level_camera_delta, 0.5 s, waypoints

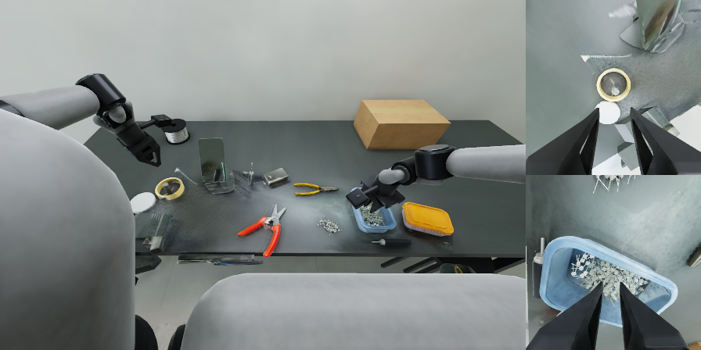R 329 522 357, 0 100 0, -38 0 92, 22. L -340 408 456, 11 98 13, 76 0 -65, 41. Base. Camera 561, -1 72 69, 100 1 0

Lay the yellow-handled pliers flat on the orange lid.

R477461515502506501501 L500500500500500500501 B500500500
